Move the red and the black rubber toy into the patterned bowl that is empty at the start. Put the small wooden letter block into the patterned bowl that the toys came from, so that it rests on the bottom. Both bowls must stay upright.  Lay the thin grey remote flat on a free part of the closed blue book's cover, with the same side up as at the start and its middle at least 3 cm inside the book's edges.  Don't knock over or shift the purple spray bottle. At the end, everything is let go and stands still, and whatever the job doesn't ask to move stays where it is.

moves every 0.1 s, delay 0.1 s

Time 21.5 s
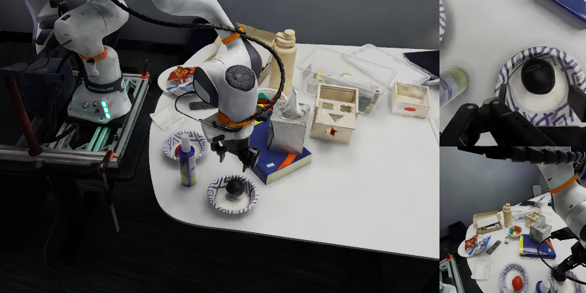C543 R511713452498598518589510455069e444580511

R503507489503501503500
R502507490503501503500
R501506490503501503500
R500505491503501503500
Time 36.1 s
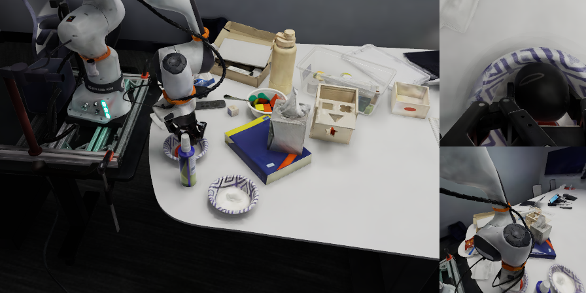C543 R474736504504598517596500473054e437571527

R500498500500500500515
R500498501500500500515
R499498501500500500510
hold
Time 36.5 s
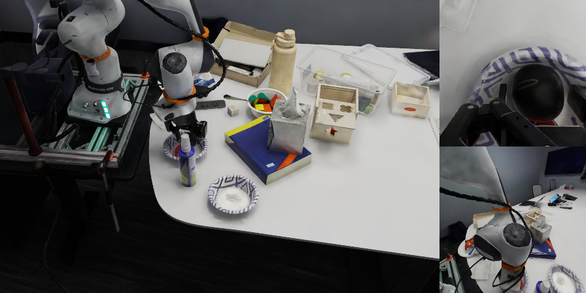C543 R475736504505598517596500473069e437570527

R498500501
R498500501
R498500501
hold
hold
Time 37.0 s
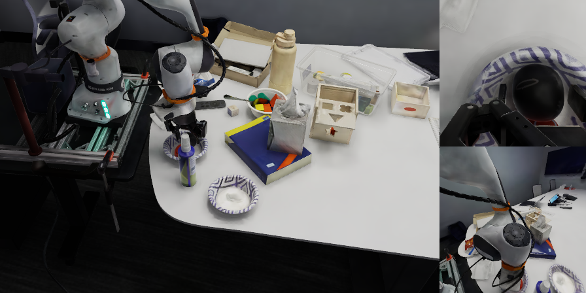C543 R474735504505598517596500473069e436570527

hold
R499484500
R499469499
R498451512499499500500
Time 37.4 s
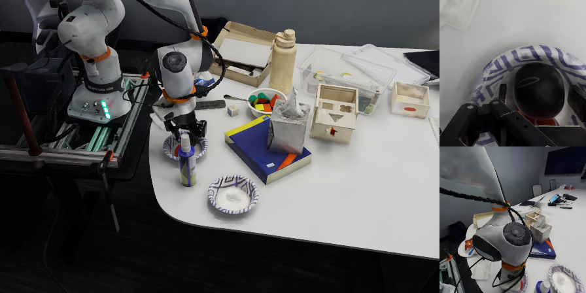C543 R474734503504599516597500474069e434569528

R498438528498497498500
R503446543496493497500
R507459551494490497500
R511473553493489497500
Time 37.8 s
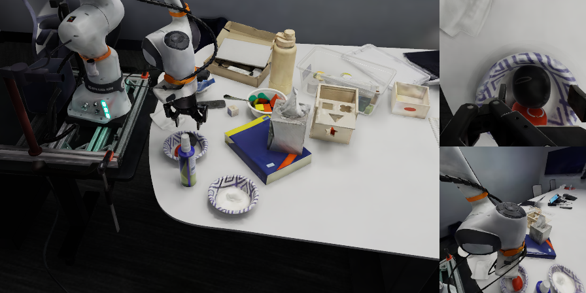C543 R475721508503599512598499480069e416564535

R514486551492487498500
R518494548491487499500
R521498544490486499500
R520500545490485498500
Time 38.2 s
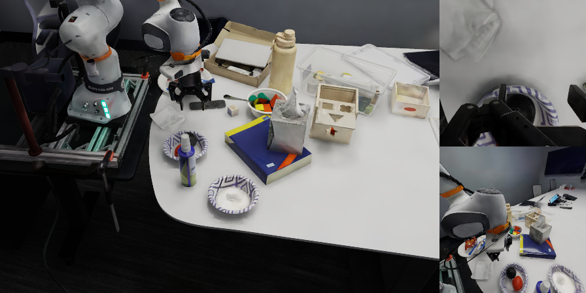C543 R479716523504600504600497494069e406562543

R516501547489484498500
R512502541491486498500
R510502540490485497500
R510501538489483497500
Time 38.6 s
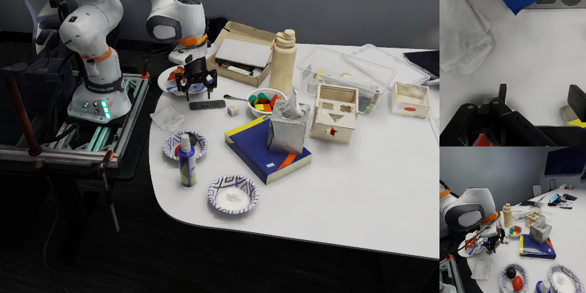C543 R483715537505600493599496512069e407563548

R522501534488482497500
R533500531488483497500
R540499526491486498500
R547501527493487499500
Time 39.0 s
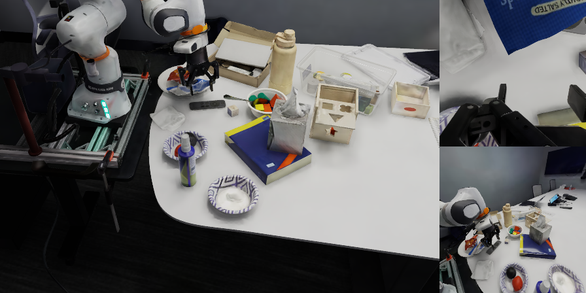C543 R485716545510598481596496529069e407563553

R547504528495488501500
R546506528497490501500
R542506528499492501500
R537509526501494502500
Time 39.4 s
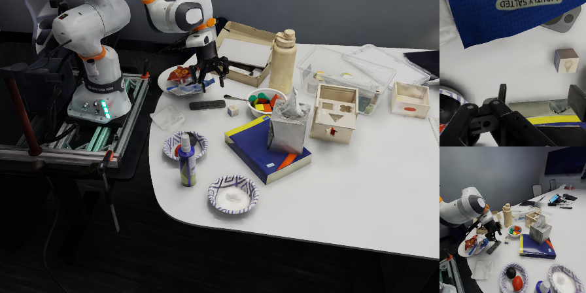C543 R497715549516594471590498544069e417564552

R532511524502496502500
R527512522503497502500
R524512520503498501500
R521511518503498501500
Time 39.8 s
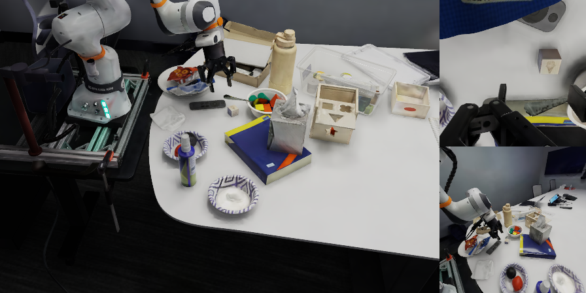C543 R503717551518593468587500549069e426566543

R519510516503499501500
R518509516503499501500
R518509516503499501500
R516508516
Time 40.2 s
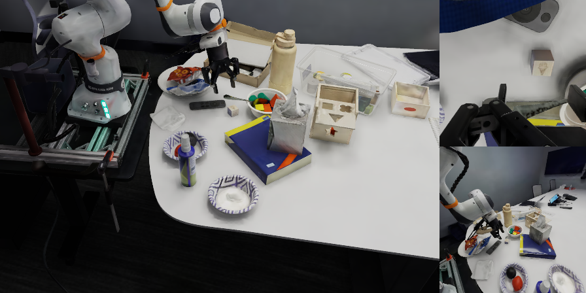C543 R506719552518593468586500551069e431567538

R513506515
R511505515
R509504514
R509503513
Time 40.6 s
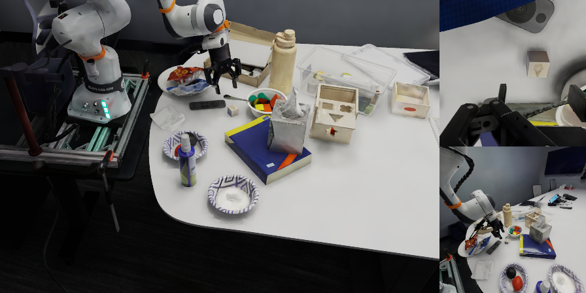C543 R508720553518593469586500551069e434568536

R508503513
R507503511
R505503507
R502502504
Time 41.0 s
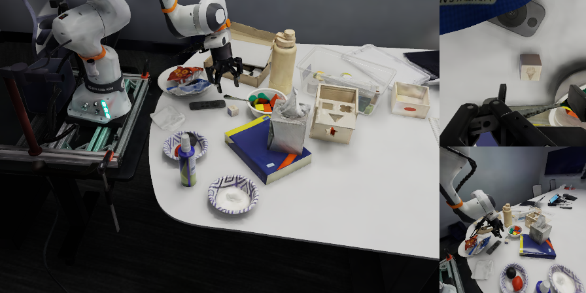C543 R510720556518594470586500551069e436569535

hold
hold
hold
R500498498
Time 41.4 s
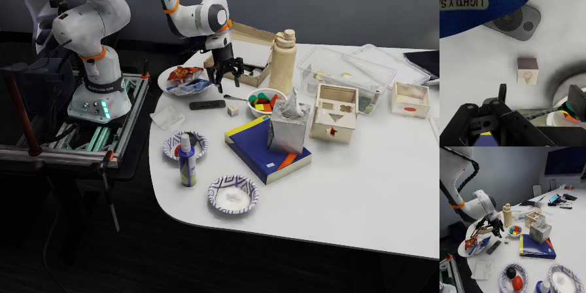C543 R510721557517594471586500551069e438570534

R500498498
R500498498
R500498498
R500498498
R500498498
R500498498
R502512494499499500481
R504526490499500500481
R506536489500500500483
R505538495502501501494
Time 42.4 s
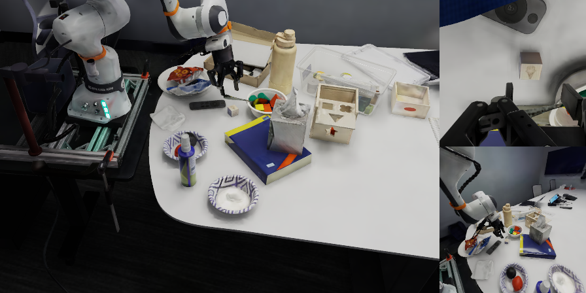C543 R511722554519593469585500552056e438571533

R505538499503501502500
R506535502503501502500
R506531503502501502500
R505526504
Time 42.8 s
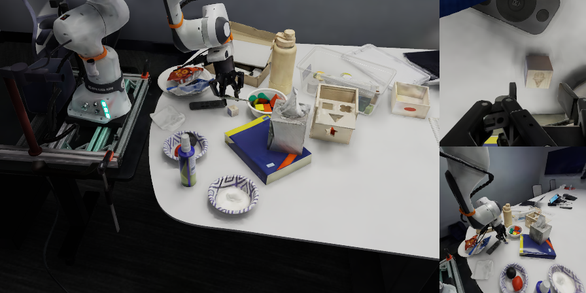C543 R512731550518593469586501552050e447576527

R504522505
R503520505
R502518504
R501518503
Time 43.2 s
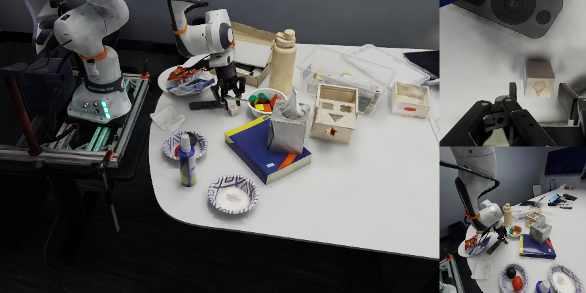C543 R513735549517593469586501551050e452580524

R501518503
R501517504
R501515505
R500512506
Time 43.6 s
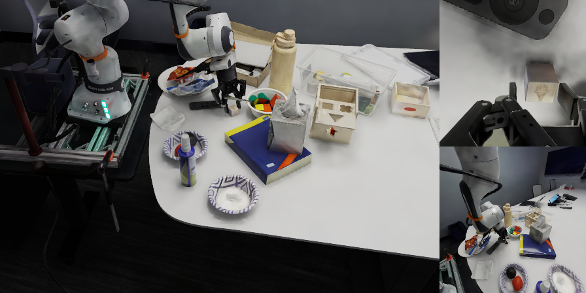C543 R514738548517593469586501551050e454582523

R499510506
R499509506
R499508506
R499508506
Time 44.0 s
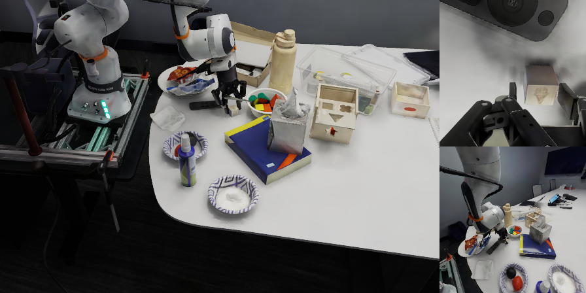C543 R514739548517593469586501551050e455583523

R499508505
R499506503
R500503501
hold
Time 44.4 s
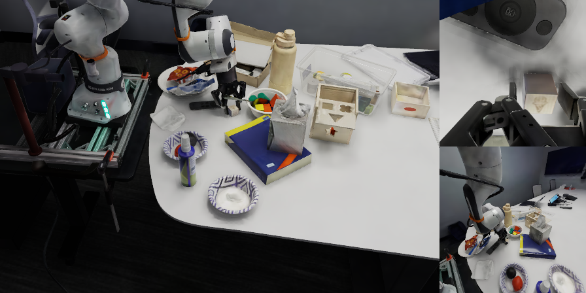C543 R514741550517594470586501551050e456584522

hold
hold
hold
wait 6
R499498500500500499460
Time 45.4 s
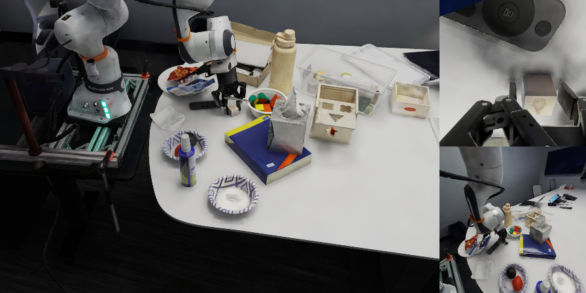C543 R514741550517594470586501551050e457585522

R499498500500500499460
R499498500500500499460
R499499500500500500463
R498499500500500500469
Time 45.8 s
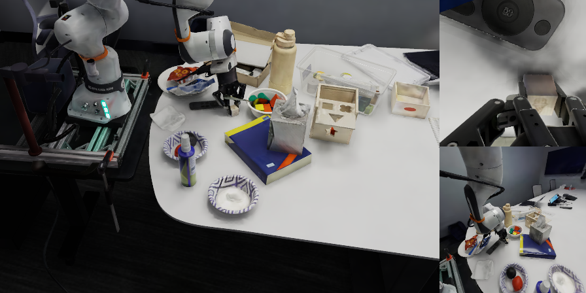C543 R514741550517594470586500551031e456585522

R498499500501500500469
R498499500501500500469
hold
hold
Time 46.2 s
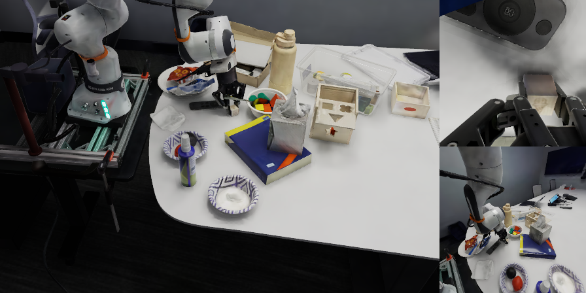C543 R514741550517594470586501551031e456584522

hold
hold
R498487505
R495473509
